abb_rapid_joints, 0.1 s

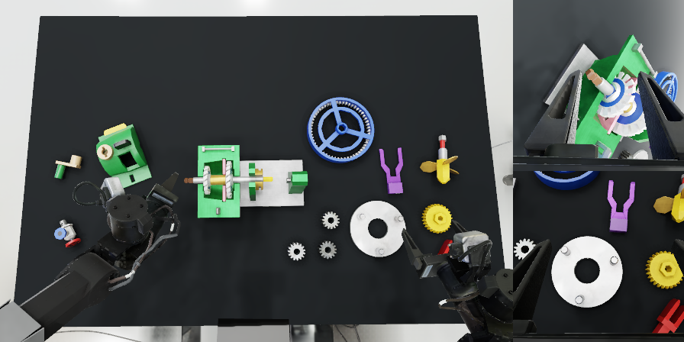R joints -15 50 -37 0 21 -9, 302 -330 193, 78 12 -61, 15 -99 0, 93. L joints -32 79 -53 -8 19 -66, 394 185 150, 70 -20 -68, 49 -56 67, 42. Camera 325 3 853, 14 0 -99, 0 -100 0
T_ROB_R: MoveAbsJ [-15.2,50.0,-36.9,-0.4,21.1,-8.6], vmax, fine, tool0;
T_ROB_R: g_MoveTo 93.2;
T_ROB_L: MoveAbsJ [-32.3,79.4,-53.3,-8.2,18.6,-65.6], vmax, fine, tool0;
T_ROB_L: g_MoveTo 42.4;

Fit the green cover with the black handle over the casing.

T_ROB_R: g_MoveTo 93.6;
T_ROB_L: MoveAbsJ [-21.9,77.0,-48.4,-14.7,5.9,-54.2], vmax, fine, tool0;
T_ROB_L: g_MoveTo 42.6;
